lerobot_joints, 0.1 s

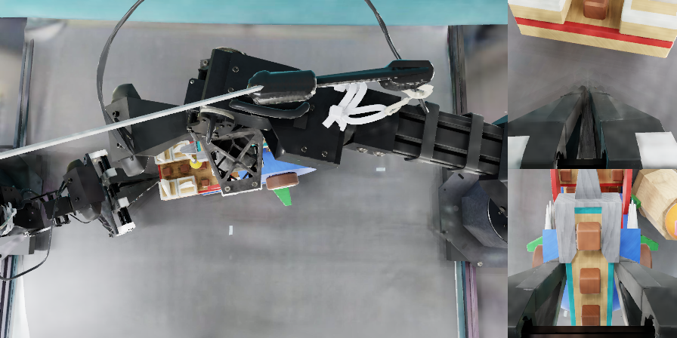R joints -11 26 -35 1 98 -22, 85 4 236, 0 1 -100, 98 19 0, 30. L joints -12 20 75 -35 -78 -4, 47 174 19, 35 -79 -50, -91 -41 1, 0. Camera -13 -23 721, 12 0 -99, 2 -100 0
{"right_j1.pos": -10.5, "right_j2.pos": 25.8, "right_j3.pos": -34.7, "right_j4.pos": 0.5, "right_j5.pos": 98.1, "right_j6.pos": -21.5, "right_grip.pos": 46, "left_j1.pos": -12.3, "left_j2.pos": 20.2, "left_j3.pos": 75.0, "left_j4.pos": -34.8, "left_j5.pos": -78.5, "left_j6.pos": -3.6, "left_grip.pos": 0}

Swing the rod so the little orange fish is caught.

{"right_j1.pos": -11.5, "right_j2.pos": 21.7, "right_j3.pos": -29.8, "right_j4.pos": 2.5, "right_j5.pos": 92.9, "right_j6.pos": -22.2, "right_grip.pos": 0, "left_j1.pos": -12.3, "left_j2.pos": 20.2, "left_j3.pos": 75.0, "left_j4.pos": -34.8, "left_j5.pos": -78.5, "left_j6.pos": -3.6, "left_grip.pos": 0}
